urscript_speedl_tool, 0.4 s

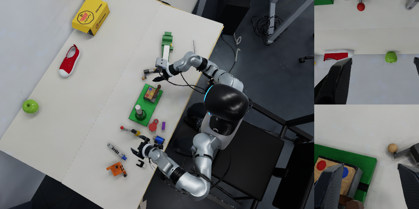R -12 1045 410, -80 59 -9, 9 27 96, 49. L -97 993 60, -62 69 37, -49 2 -87, 58. Camera 1159, 0 97 24, 100 0 0

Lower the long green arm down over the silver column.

speedl(in_tool([-0.014, 0.073, -0.010, -0.63, 0.17, 0.28]), a=5) # right
rq_move(95) # right
speedl(in_tool([-0.001, -0.004, 0.000, -0.01, 0.00, 0.00]), a=5) # left
rq_move(68) # left
